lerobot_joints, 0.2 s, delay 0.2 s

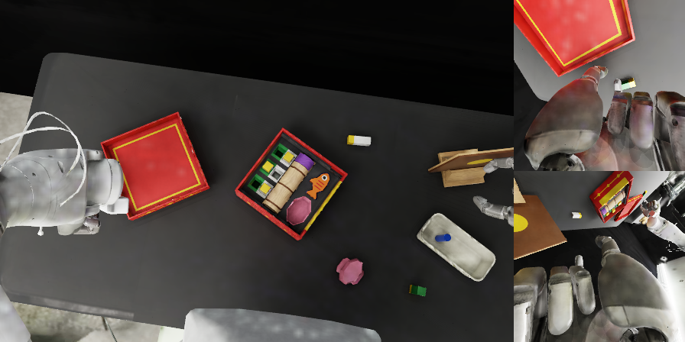R joints 125 -76 -58 93 -59 -14 21, 454 -332 238, 15 62 -77, -97 23 0, 47, tips -54 -66 198, -51 -124 198, -26 -77 96, -8 -80 90, 10 -87 79. L joints 126 -35 -89 97 60 -45 -31, 309 397 66, 10 -27 -96, -75 61 -25, 26, tips -47 78 193, -45 111 193, -25 79 99, -6 81 93, 14 87 84. Camera 257 46 1030, 19 3 -98, 18 -98 0
{"right_j1.pos": 124.8, "right_j2.pos": -76.3, "right_j3.pos": -57.9, "right_j4.pos": 92.7, "right_j5.pos": -58.7, "right_j6.pos": -13.6, "right_j7.pos": 21.3, "right_grip.pos": 49, "right_thumb_x.pos": -53.6, "right_thumb_y.pos": -66.2, "right_thumb_z.pos": 198.2, "right_index_x.pos": -50.5, "right_index_y.pos": -123.6, "right_index_z.pos": 198.3, "right_middle_x.pos": -26.4, "right_middle_y.pos": -77.1, "right_middle_z.pos": 95.7, "right_ring_x.pos": -8.4, "right_ring_y.pos": -80.3, "right_ring_z.pos": 90.1, "right_little_x.pos": 9.8, "right_little_y.pos": -86.6, "right_little_z.pos": 79.1, "left_j1.pos": 126.0, "left_j2.pos": -35.0, "left_j3.pos": -88.9, "left_j4.pos": 97.2, "left_j5.pos": 59.9, "left_j6.pos": -45.1, "left_j7.pos": -30.8, "left_grip.pos": 26, "left_thumb_x.pos": -46.6, "left_thumb_y.pos": 78.1, "left_thumb_z.pos": 193.0, "left_index_x.pos": -44.9, "left_index_y.pos": 111.3, "left_index_z.pos": 193.3, "left_middle_x.pos": -24.7, "left_middle_y.pos": 79.2, "left_middle_z.pos": 98.6, "left_ring_x.pos": -5.5, "left_ring_y.pos": 81.1, "left_ring_z.pos": 93.2, "left_little_x.pos": 13.8, "left_little_y.pos": 86.8, "left_little_z.pos": 83.6}

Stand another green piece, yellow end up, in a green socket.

{"right_j1.pos": 124.8, "right_j2.pos": -76.3, "right_j3.pos": -57.9, "right_j4.pos": 92.7, "right_j5.pos": -58.7, "right_j6.pos": -13.6, "right_j7.pos": 21.3, "right_grip.pos": 51, "right_thumb_x.pos": -53.5, "right_thumb_y.pos": -66.8, "right_thumb_z.pos": 198.1, "right_index_x.pos": -50.5, "right_index_y.pos": -123.5, "right_index_z.pos": 198.3, "right_middle_x.pos": -26.5, "right_middle_y.pos": -77.1, "right_middle_z.pos": 95.6, "right_ring_x.pos": -8.3, "right_ring_y.pos": -80.2, "right_ring_z.pos": 90.3, "right_little_x.pos": 9.8, "right_little_y.pos": -86.6, "right_little_z.pos": 79.1, "left_j1.pos": 116.0, "left_j2.pos": -20.9, "left_j3.pos": -99.2, "left_j4.pos": 92.4, "left_j5.pos": 58.6, "left_j6.pos": -41.1, "left_j7.pos": -29.9, "left_grip.pos": 29, "left_thumb_x.pos": -46.6, "left_thumb_y.pos": 78.2, "left_thumb_z.pos": 192.9, "left_index_x.pos": -44.9, "left_index_y.pos": 111.3, "left_index_z.pos": 193.3, "left_middle_x.pos": -24.7, "left_middle_y.pos": 79.2, "left_middle_z.pos": 98.6, "left_ring_x.pos": -5.5, "left_ring_y.pos": 81.1, "left_ring_z.pos": 93.1, "left_little_x.pos": 13.8, "left_little_y.pos": 86.8, "left_little_z.pos": 83.6}
